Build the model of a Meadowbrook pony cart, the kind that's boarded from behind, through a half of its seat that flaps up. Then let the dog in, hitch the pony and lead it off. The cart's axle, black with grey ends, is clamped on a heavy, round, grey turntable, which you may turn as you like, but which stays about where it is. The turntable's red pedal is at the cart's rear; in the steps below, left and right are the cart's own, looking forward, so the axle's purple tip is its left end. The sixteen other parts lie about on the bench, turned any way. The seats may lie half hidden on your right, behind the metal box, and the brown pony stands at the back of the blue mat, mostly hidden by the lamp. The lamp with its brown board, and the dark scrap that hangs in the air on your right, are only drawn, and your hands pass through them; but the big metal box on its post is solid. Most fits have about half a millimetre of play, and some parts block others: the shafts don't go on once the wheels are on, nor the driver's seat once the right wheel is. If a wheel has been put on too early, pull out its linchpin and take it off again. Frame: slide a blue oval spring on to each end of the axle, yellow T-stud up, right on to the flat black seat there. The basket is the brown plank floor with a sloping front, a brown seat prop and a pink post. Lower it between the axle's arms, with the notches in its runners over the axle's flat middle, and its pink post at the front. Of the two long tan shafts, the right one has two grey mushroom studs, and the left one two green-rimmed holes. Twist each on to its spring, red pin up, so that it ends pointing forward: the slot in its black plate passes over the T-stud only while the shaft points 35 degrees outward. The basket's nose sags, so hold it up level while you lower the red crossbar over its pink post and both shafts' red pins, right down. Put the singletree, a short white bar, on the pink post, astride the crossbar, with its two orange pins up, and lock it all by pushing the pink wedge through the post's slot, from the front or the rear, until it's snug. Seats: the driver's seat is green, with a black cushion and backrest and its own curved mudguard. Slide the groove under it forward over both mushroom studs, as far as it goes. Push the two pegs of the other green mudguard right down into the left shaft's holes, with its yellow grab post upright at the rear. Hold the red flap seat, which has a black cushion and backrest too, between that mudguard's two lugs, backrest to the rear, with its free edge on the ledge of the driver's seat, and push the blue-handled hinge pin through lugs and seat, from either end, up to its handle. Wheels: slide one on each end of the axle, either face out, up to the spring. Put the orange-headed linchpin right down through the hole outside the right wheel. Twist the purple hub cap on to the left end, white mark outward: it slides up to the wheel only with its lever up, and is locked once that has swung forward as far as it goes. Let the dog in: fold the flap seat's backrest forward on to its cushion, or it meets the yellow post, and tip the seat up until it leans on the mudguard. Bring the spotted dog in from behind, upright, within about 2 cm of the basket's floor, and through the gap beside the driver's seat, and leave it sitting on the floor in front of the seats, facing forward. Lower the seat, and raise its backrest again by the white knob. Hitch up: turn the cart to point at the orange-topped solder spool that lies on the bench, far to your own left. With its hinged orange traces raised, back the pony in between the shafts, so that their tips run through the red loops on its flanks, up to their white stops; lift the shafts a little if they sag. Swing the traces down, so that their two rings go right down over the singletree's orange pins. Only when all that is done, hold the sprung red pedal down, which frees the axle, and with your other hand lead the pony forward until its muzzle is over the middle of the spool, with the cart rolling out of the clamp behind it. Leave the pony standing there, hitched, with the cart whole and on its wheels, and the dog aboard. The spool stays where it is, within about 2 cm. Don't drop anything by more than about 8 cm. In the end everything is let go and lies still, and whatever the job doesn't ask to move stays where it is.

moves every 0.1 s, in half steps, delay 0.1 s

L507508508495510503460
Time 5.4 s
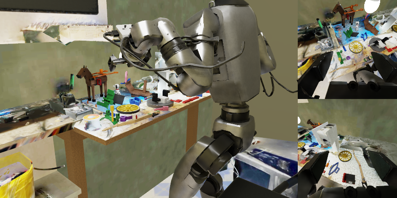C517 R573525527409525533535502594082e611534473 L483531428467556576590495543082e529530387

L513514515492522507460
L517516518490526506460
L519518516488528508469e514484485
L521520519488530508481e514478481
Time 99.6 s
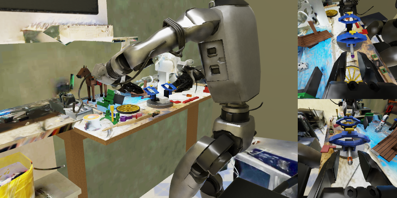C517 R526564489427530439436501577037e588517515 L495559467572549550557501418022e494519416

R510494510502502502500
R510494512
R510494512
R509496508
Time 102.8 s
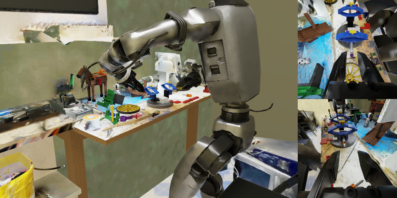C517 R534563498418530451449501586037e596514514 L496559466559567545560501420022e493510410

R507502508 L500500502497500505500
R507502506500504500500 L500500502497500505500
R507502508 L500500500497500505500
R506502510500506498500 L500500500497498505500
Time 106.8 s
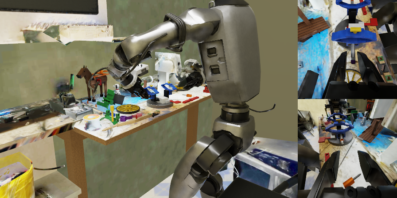C517 R536563500416530454452501588037e597514514 L499566469555570545562502422022e493513411

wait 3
L500502498498500500488
L500500498498500500488
L500500500500500500493
hold
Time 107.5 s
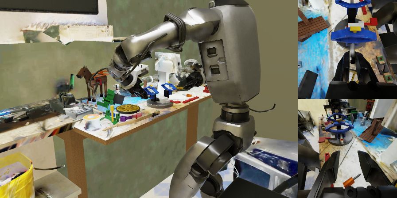C517 R536563500416530454452501588037e597514514 L499567469555570545562501422010e493513411

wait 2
L505500497500490500500
L508498491500480500500
L510496494500482498500
L511496496500484498500
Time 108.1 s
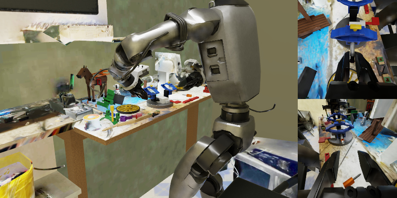C517 R536563500416530454452501588037e597514514 L499567468551571549568502426010e494512409

L511496498502482498500
L511496494500482498500
L513496495500484498500
L513496495500484498500
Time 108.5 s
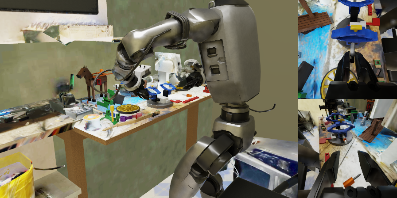C517 R536563500416530454452501588037e597514514 L500567467545571555576502435010e495510405

L513496497500484498500
L511496496500488498500
L511498498501488496500
L511498498503488497500
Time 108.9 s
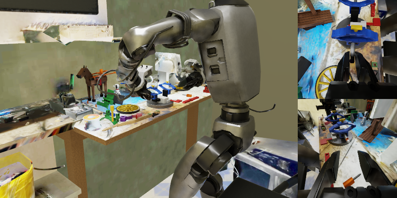C517 R536563500416530454452501588037e597514514 L501567466540571559581502442010e495509402

L513496497500488498500
L513496497500490498500
L513498497500490498500
L513498497501490496500
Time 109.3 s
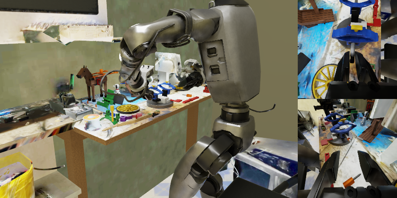C517 R536563500416530454452501588037e597514514 L502567466535570562585503448011e496507401

L513498497501490496500
L513498497500488498500
L513498497500488498500
L513498497500490498500
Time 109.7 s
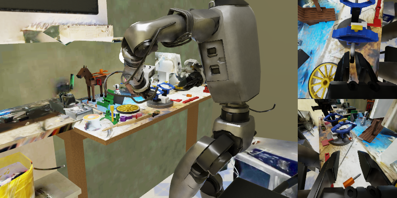C517 R536563500416530454452501588037e597514514 L503567465530570564589503455011e497507399

L511498498501494496500
L510498500
L508498500
L508498500
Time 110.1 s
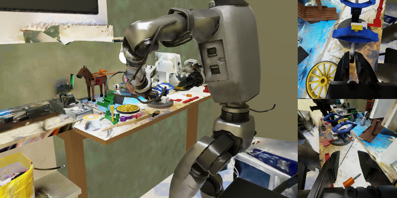C517 R536563500416530454452501588037e597514514 L504567465529570565590503457011e497506399

L508498500
L508498500
L508498500
L508498500
L506500501
L506500501
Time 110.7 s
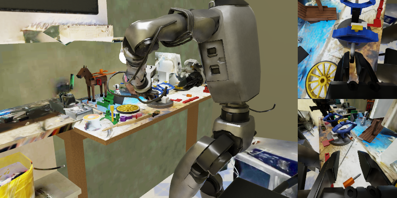C517 R536563500416530454452501588037e597514514 L504566465529570565591502458011e497506399

L506500501
L506500501
L506500501
L506500501
L506500501
L506500501
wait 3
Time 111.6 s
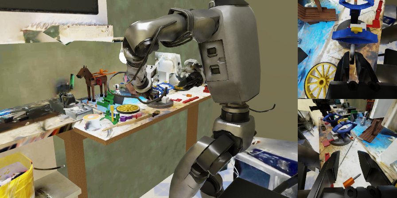C517 R536563500416530454452501588037e597514514 L504566465530569566590502457011e497506399

L500500498498500500511
L500500498498500500511
L497502497498500502507
L492502498
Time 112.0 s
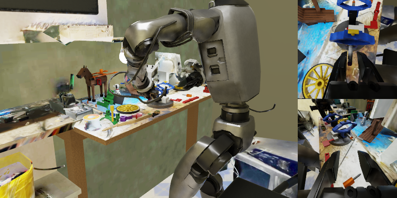C517 R536563500416530454452501588037e597514514 L505566465531569565590501456021e497506399

L492502498
L492502498
L489490494
L486480489
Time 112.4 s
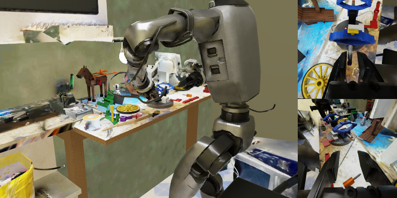C517 R536563500416530454452501588037e597514514 L506566465531569565590501456021e497506399

L483470486
L487476493
L487476493
L486474491503498503500
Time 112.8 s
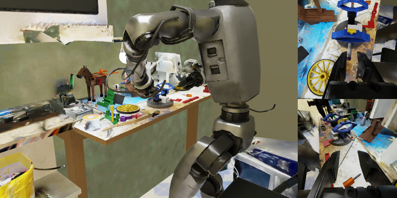C517 R536563500416530454452501588037e597514514 L505562462532570564590500456021e498501397

L480470488
L485478493
L491488496
L492496498
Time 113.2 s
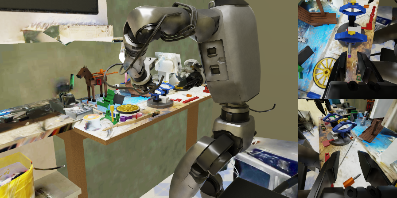C517 R536563500416530454452501588037e597514514 L504559461532569565590501456021e499498396

L490498498
L488500497
L488500497
L488500497
L488500497
L488500497
L488500497
L488500497
L488500497
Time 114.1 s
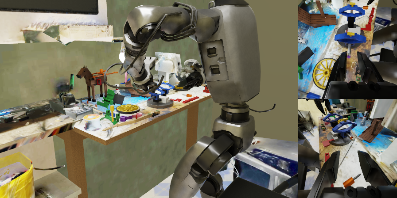C517 R536563500416530454452501588037e597514514 L504558461532569566590501456021e499498396

L490500498
L492502498
L494502499
L494502499
hold
L496502499
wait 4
L492494509500498500506
L488486516502496502506
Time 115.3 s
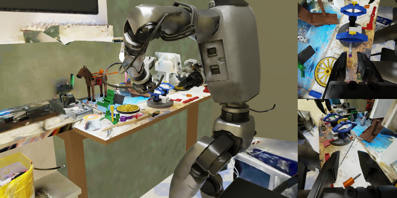C517 R536563500416530454452501588037e597514514 L503558461530569566590502457022e499498396

L485478523
L486476526503496503500
L488476526
L490476527504496501500
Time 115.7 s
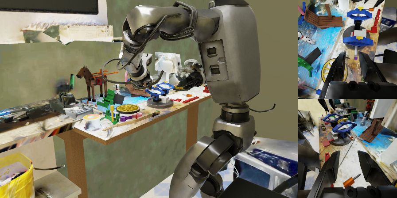C517 R536563500416530454452501588037e597514514 L500555465527569567591504459027e498498397

L490476527
L492482519
L493484521503498503500
L490486527
